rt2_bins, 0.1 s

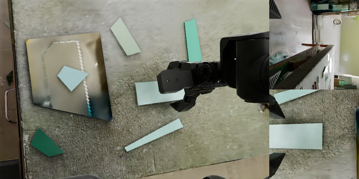R 287 -417 24, -1 -1 -100, 100 3 -1, 78. L 584 235 75, 94 -14 -30, -15 -99 1, 108. Camera 158 -1 845, 16 -34 -93, -13 -94 33

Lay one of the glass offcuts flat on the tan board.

0 128 128 126 128 128 128 77 128 128 128 128 128 128 0
